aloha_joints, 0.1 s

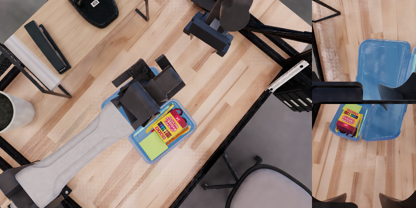R joints 15 60 39 -37 10 17, -83 -252 117, -6 53 -84, 99 11 -1, 74. L joints 0 132 120 -68 -25 4, -1 10 124, 39 -24 -89, -89 14 -43, 74. Camera -113 19 723, 3 -5 -100, -76 -64 1
[0.005, 2.297, 2.102, -1.184, -0.442, 0.072, 0.99, 0.258, 1.050, 0.673, -0.654, 0.175, 0.290, 1.00]

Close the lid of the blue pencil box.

[0.070, 2.288, 2.080, -1.167, -0.176, 0.123, 1.00, 0.258, 1.050, 0.673, -0.654, 0.175, 0.290, 1.00]
